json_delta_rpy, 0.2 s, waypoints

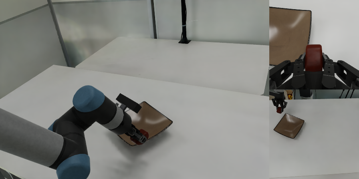R 520 -160 123, 49 -12 -87, -24 -97 0, 32. Camera 54 -594 722, 63 56 -53, 59 -80 -15

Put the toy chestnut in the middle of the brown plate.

{"arm": {"position": {"x": 53.7, "y": 34.5, "z": -19.7}, "rotation": {"roll": 0.5, "pitch": 0.5, "yaw": -2.7}, "grip": 0.00}}
